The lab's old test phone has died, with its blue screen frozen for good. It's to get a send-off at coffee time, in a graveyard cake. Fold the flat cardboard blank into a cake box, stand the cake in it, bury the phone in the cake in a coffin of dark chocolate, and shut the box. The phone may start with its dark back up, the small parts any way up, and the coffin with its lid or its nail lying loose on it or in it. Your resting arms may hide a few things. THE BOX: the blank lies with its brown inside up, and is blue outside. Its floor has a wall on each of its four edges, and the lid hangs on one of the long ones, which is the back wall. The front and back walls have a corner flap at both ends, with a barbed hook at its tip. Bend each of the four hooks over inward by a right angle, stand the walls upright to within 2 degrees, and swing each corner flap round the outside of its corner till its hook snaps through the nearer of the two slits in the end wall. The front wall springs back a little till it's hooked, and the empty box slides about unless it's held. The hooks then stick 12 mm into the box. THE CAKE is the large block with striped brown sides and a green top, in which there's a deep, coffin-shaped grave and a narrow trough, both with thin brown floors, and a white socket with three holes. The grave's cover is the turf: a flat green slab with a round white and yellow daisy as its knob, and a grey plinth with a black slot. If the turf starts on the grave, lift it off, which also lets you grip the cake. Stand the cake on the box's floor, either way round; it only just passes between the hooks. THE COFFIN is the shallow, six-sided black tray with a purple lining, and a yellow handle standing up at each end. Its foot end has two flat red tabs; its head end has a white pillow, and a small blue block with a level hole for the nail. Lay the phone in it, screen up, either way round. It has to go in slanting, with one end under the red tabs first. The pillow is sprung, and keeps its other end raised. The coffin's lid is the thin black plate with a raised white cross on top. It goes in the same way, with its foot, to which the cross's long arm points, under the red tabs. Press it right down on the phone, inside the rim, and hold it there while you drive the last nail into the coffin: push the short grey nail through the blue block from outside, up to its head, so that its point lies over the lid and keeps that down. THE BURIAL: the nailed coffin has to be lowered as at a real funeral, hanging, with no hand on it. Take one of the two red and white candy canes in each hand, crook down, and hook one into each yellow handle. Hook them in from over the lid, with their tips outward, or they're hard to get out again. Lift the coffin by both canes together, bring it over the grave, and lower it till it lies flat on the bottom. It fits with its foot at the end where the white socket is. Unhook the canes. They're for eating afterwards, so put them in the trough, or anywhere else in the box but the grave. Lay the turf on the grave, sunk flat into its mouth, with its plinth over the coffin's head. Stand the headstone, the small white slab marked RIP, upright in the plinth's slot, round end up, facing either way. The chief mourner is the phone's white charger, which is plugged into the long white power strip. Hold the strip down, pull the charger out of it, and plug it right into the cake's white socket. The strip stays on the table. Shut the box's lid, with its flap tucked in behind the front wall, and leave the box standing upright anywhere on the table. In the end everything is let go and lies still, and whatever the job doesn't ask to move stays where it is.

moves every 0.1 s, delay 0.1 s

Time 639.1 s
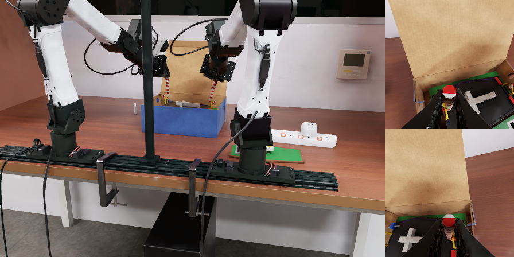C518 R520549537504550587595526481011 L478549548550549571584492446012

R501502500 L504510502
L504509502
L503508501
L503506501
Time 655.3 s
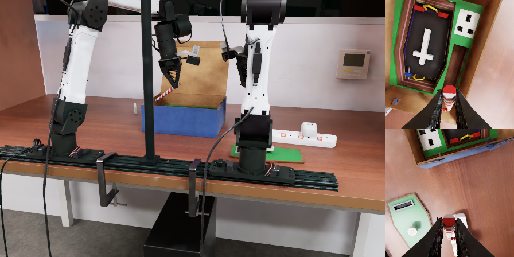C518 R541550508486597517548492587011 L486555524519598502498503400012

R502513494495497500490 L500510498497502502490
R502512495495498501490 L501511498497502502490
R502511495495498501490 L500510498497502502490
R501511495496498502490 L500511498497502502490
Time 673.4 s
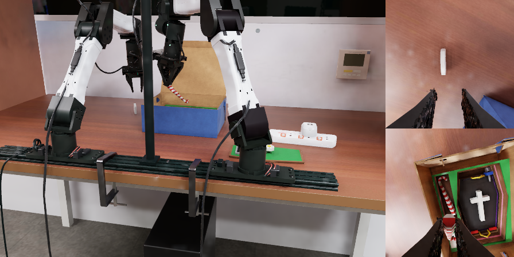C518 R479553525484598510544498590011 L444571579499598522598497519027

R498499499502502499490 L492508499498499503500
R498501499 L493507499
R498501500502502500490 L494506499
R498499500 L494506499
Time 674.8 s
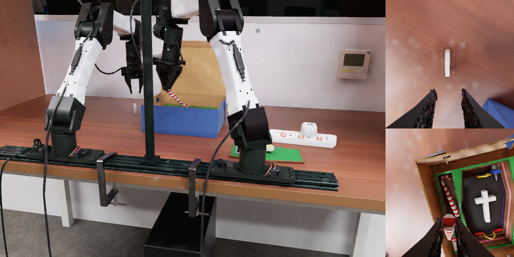C518 R478557523486599509545498589011 L443572579497598521598499520027

R500493503 L498503499
R500493503 L497503499
R500493502 L497503499
R500494502 L497503499
R500494502 L498503499
R500494502 L497503499
R500495502 L498503499
R500495502 L498503499
R500495502 L498503499
R500495502 L498503499
R500495502 L498503499
R500495502 L498503499
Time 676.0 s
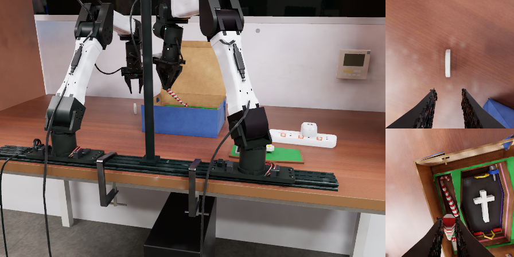C518 R478556524486598510545497589011 L443572579496598521598499520027

R500496501 L499502499
R500498501
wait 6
R498507502499500498490 L499508502
R497514503498499495490 L497514505500499500500
R495521504497499493490 L497520507
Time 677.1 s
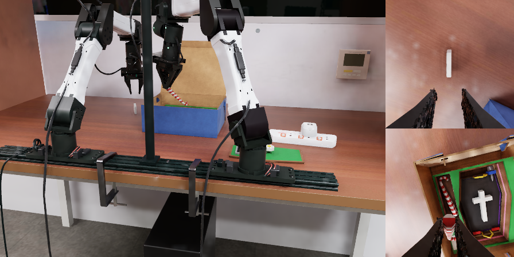C518 R478555524486598511545496589011 L442573579496598521598500520027

R493529505496498492490 L496523508
R495536503494499490490 L497522506499499500500
R497536503493499490490 L497520505
R498527502495499493490 L498513503
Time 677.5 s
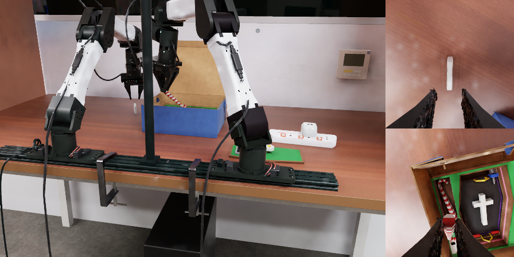C518 R476560525492599509543495590011 L441580582496598520598500522027

R498523503496499494490 L499511503
R499522502496500494490 L499511503
R498522501496500495490 L500509503
R499524500495500494490 L500510501
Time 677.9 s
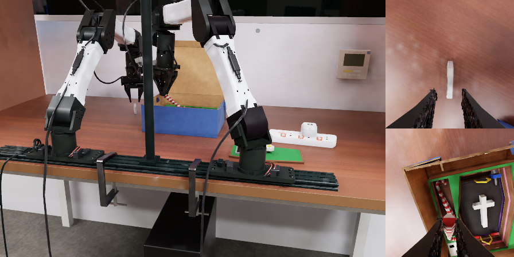C518 R476562526495599509543494590011 L441582582496598520598500522027

R499524499494499494490 L500510502
R499524500495499494490 L500509502
R499525499495499494490 L499511502
R499524499495499494490 L499512501
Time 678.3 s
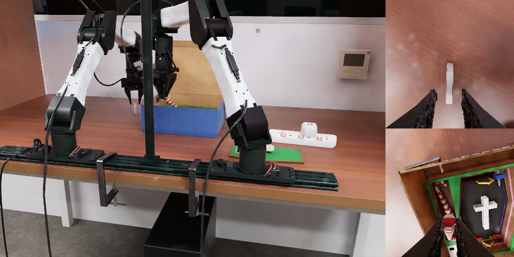C518 R475565526498600508543494590011 L441584583496598520598500522027

R499523500495500494490 L499511501
R499521500495500495490 L500508500
R499518500496500496490 L500505501
R500516499496500497490 L500504501
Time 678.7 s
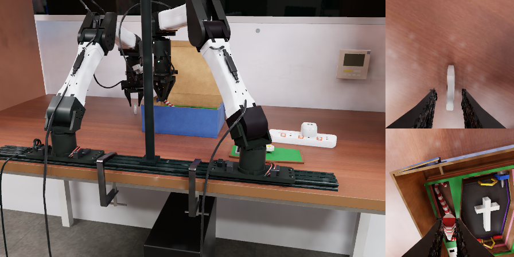C518 R475567526500600507542494590011 L441586583496598520597500522027

R499516499496499497490 L500503501
R500516499496499497490 L500503501
R499516499496499497490 L500503501
R500517499496499497490 L500503501
R500517498496499497490 L500503501
R500517498496499497490 L500503501
R500517497496499497490 L500503500
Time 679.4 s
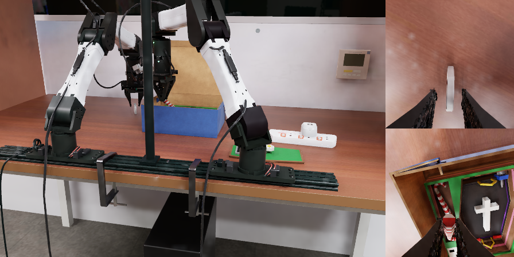C518 R475567526500600507543494590011 L440586583496598520597500522027

R500517497496499497490 L501502500
R501517497496499497490 L501501500
R501517497496499497490
R501517497496499497490
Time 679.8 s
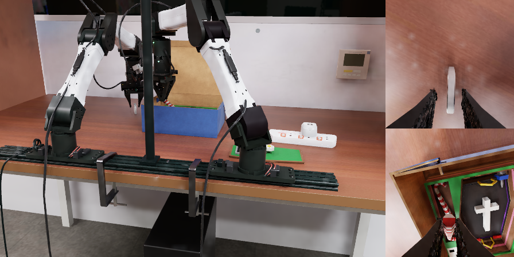C518 R475567526500600507543494590011 L440587583496598520598500522027

R501517497495499497490
R501517497496499497490 L501500500500500500473
R501516497496499497490 L501500500500500500473
R501515497496499497490 L501500500500500500492
R501515497496499497490 L502500500500500499493
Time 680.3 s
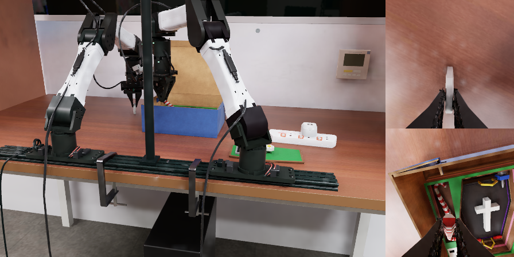C518 R475567526500600506543494590011 L440587583495598520598500522008

R501515497496499497490 L502500500500500499493
R501515497496499497490
R501515497496499497490 L502500500
R501513498497499497490
R500506499
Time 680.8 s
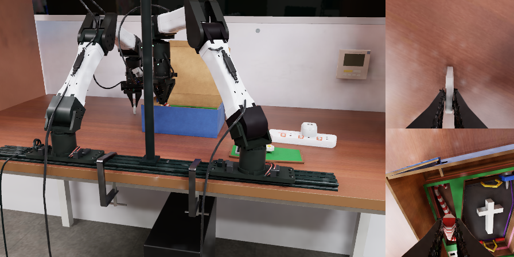C518 R475570526502600504542495590011 L440587583495598520598500522008

hold
hold
hold
hold
hold
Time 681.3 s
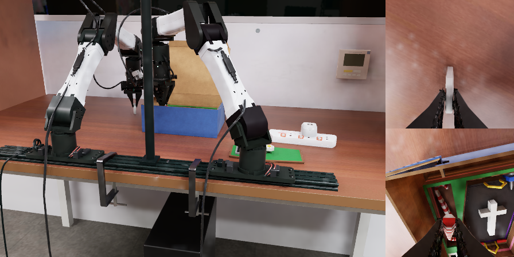C518 R475571526503600503542496591011 L440587583496598520598500522008

hold
R499499501500500501514
R499499501500500501510
R499500501500500501507
hold
